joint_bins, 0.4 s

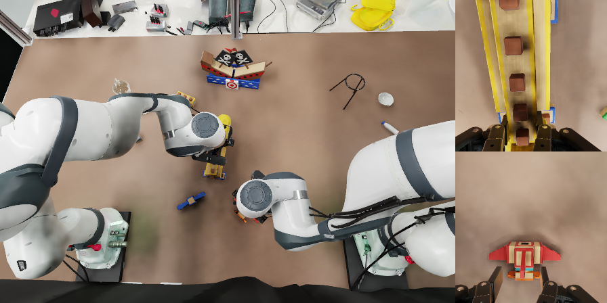R joints 30 15 50 -138 -22 147 140, 72 -40 98, 0 0 -100, -70 -72 0, 49. L joints -60 18 5 -132 23 157 115, 335 77 84, 23 -2 -97, 20 98 3, 32. Camera 10 0 946, 31 4 -95, 1 -100 -4

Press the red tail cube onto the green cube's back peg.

128 128 128 128 128 128 128 144 129 131 127 129 126 129 130 0
